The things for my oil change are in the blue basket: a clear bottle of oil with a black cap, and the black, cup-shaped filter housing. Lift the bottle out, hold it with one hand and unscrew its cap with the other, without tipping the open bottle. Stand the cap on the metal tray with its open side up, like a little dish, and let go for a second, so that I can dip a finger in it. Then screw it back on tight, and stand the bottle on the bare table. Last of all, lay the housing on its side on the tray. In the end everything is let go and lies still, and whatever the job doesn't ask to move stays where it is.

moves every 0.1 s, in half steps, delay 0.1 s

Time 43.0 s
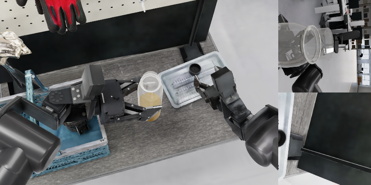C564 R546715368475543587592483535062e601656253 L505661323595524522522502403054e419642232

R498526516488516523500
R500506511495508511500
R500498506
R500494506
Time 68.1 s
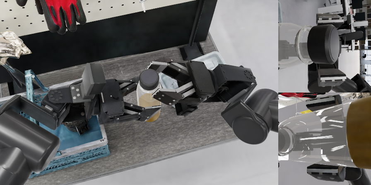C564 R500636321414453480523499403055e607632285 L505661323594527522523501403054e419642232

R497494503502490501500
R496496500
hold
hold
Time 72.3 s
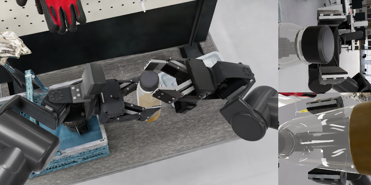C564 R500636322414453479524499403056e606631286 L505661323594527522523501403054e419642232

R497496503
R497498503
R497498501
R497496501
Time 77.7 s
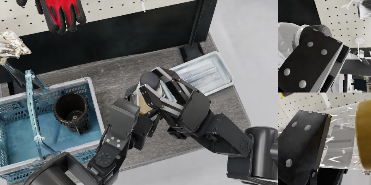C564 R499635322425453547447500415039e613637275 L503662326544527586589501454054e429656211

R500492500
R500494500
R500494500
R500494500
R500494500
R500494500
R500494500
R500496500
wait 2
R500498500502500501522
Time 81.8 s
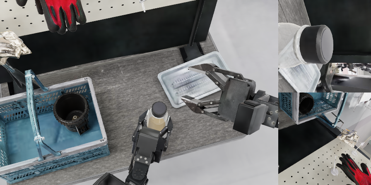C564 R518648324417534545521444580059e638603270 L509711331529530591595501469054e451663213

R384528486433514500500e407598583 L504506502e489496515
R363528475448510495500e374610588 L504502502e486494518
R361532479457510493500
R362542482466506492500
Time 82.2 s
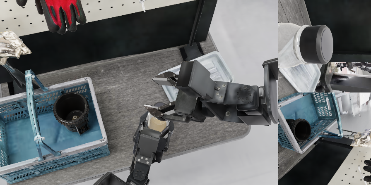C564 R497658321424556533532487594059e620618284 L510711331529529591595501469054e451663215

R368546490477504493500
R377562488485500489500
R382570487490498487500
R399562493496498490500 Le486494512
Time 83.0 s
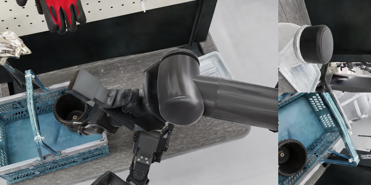C564 R459680319435572524534500594059e575632294 L510711331529529591595501469054e448662217

R493504497
R494500498
R494500498
R496502498
R496502498
R496500498
hold
R496500498
R496500498
R496500498
hold
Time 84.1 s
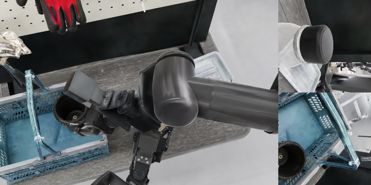C564 R458681319435572524534500594059e573633294 L510711331529529591595501469054e448662217

hold
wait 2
R500500500500500500483 L500500500500500500528
R500500500500500500483 L500500500500500500528
R500500500500500500488 L500500500500500500523
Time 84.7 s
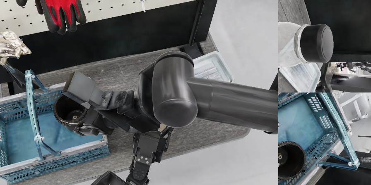C564 R457681319435572524534500594050e573633294 L510712331529529591595501469065e448662217

L500500500500500500507
hold
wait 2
R493510501 L497496492
R485520505 L494494482
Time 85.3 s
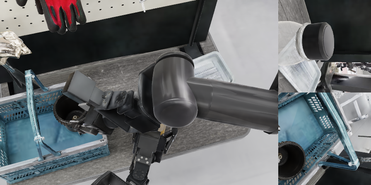C564 R457681319435572524534500594043e572633294 L510711331529529591595501469080e448662216

R466544508498502499500 L489486459
R451560514 L487482438
R445570512498502499500 L481478421
R447572513498504499500 L478472408
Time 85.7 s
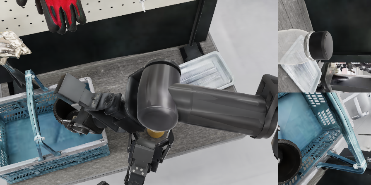C564 R450690323435572525536500593043e564634292 L506708323529529591595502470080e441661209

R458566506 L479476415
R468562500 L483480426
R478550500 L491484449
R486540498 L497490466
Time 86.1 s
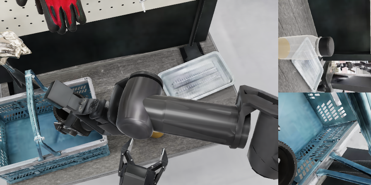C564 R442702325435572526537500593043e554635288 L501704307529530591595502470080e432658198

R492526499 L502494486
R497518497 L502498494
R498506499 L503496499
R500498504e496488509 L503496499
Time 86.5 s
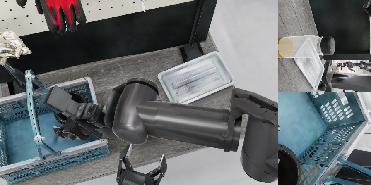C564 R440708325435572525537501593043e550635287 L501703305529530591595501469080e430657196

R498498504 L503496499
L501498498
hold
hold
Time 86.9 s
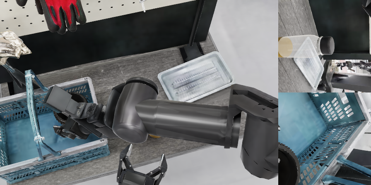C564 R440708325436572526537500593043e550634288 L501703304529529591595501469080e430657196

hold
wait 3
R500500500500500500460
R500500500500500500460
R500500500500500500472
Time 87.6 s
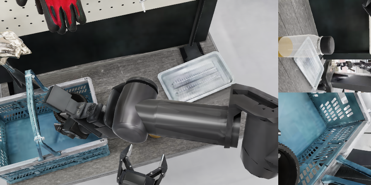C564 R440708325435572526537500593022e550633288 L501703304529529591595501469080e430657196

R501500498501500498487
R501500498501500498486
R500500500500500500486
R502500501
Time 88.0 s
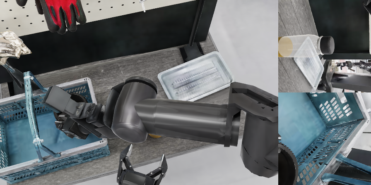C564 R440708325436572526537500593015e549633289 L501703304529529591595501469080e430657196

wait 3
R501490498
R500480496
R500446494
R500412496
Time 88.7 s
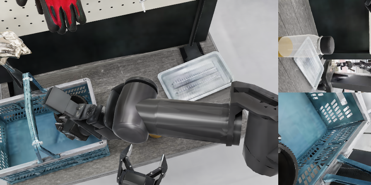C564 R441706323437573525537500593015e551632290 L501703304529529591595501469080e430657196

R498378499
R499364502
R498358504
R500358504
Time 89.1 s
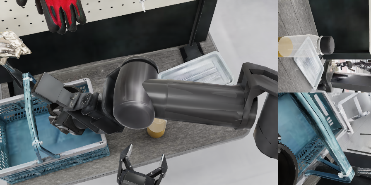C564 R442684321437573525537501593015e556627295 L501703304529529591595501469080e430657196

R513364510497506507490
R524368516492514514490
R553416535479530524490
R572460545467542532490
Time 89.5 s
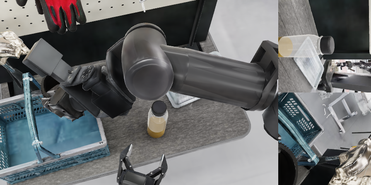C564 R445658322433570526544509589015e562623299 L501703304529529591595501469080e430657196

R589502550460546529490
R589506546459544531490e596558462
R589504546461546531490
R593506547462546529490
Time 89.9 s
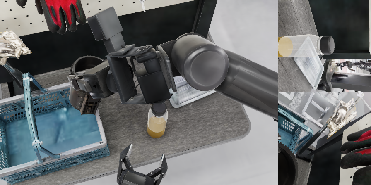C564 R461654331427561530563544564015e579633293 L501703304529529591595501469080e430657196

R596508545461544531490
R600510546461544531490
R604514548461546531490
R605514548461546531490
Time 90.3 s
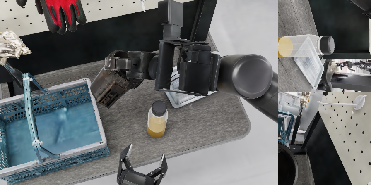C564 R480654341424553538564572526015e594642281 L501703304529529591595501469080e430657196

R612516549461544531490
R615516550461544531490
R619520552462544529490
R619522552462544529490e519524439
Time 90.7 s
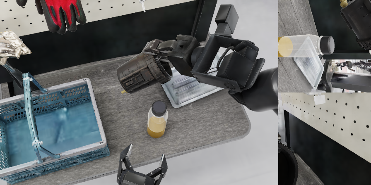C564 R503656352426548547547587483015e604647269 L501703304529529591595501469080e430657196

R619538556467540527490e513520447
R615554557472534525490
R607576556480524516490
R596586555488516508490
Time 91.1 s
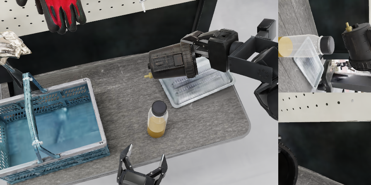C564 R526665364431546555522586455015e608649261 L501703304529529591595501469080e430657196

R588598554494508504490
R579598555
R563596546
R547592537
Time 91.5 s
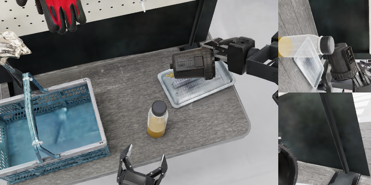C564 R543687373432547556517585450015e609647264 L501703304529529591595501469080e430657196

R523574523
R505554513
R493530506
R494516504
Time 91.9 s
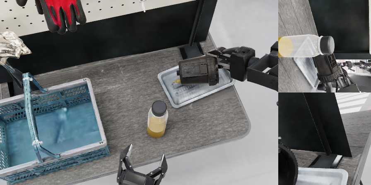C564 R548702376433547557517585450015e606645271 L501703304529529591595501469080e430657196

R496502505
R496494505
R496492505
R495494502
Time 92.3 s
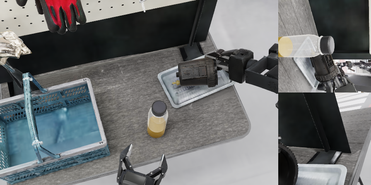C564 R548704377433548557517585450015e604645272 L501703304529529591595501469080e430657196

R495494502
R495494502
R495494502
R497494503
R497492503
R497494503
R497496501
R497496501
R497496501
R497496501
R499496502
R499496502
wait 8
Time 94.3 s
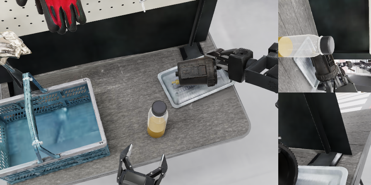C564 R547704377432547557517585450015e604645272 L501703304529529591595501469080e430657196

hold
R500506500499500502490
R503512499500498504490
R505524498499496508490
R510534498497496512490
R508528501498498506490
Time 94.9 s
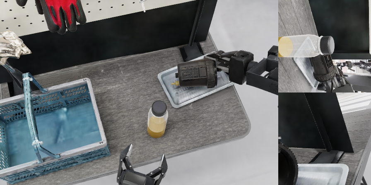C564 R548707376428543555513586451015e602644275 L501703304529529591595501469080e430657196

R502518505
R497508503
R498508499
R500506500
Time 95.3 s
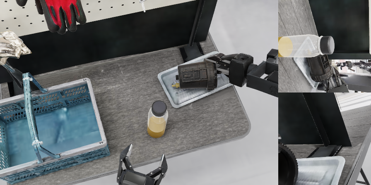C564 R549710377428542555512586450015e598641281 L501703304529529591595501469080e430657196

R498504499
hold
R499504497
R502504496
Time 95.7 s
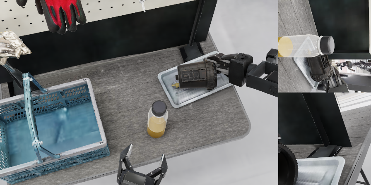C564 R549710377428542555512586450015e597641281 L501703304529529591595501469080e430657196

R502504496
R502506496
R503506497
R505506498
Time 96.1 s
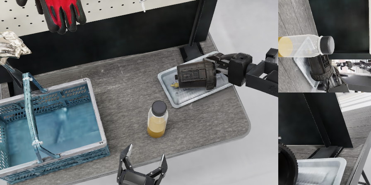C564 R548710377427542555512586451015e597641281 L501703304529529591595501469080e430657196

R505506498
R503506497
R503504499
R503504497
R502504496
R502504496
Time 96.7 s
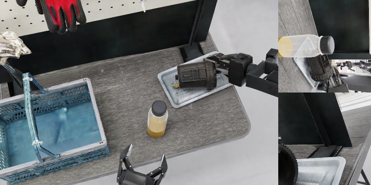C564 R548710377427542555512586451015e597641281 L501703304529529591595501469080e430657196

R505506498
R505506498
R504506500499502502520
R503504499499500502520
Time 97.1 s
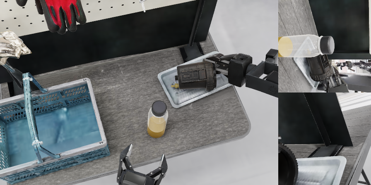C564 R548710377427541555512586450016e597641281 L501703304529529591595501469080e430657196

R501506498499500497516
R502508496499500497505
R506512492
R508514492
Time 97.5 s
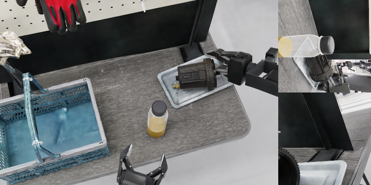C564 R548709378427540555510587451034e597641282 L501703304529529591595501469080e430657196

R504510495
R511508494
R519506491
R541502485
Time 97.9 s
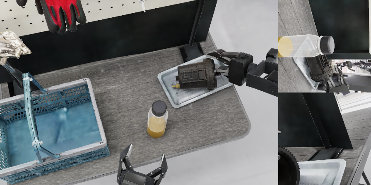C564 R549709377427540555510587451034e598641281 L501703304529529591595501469080e430657196

R559502479
R583496463
R596484451
R597488445
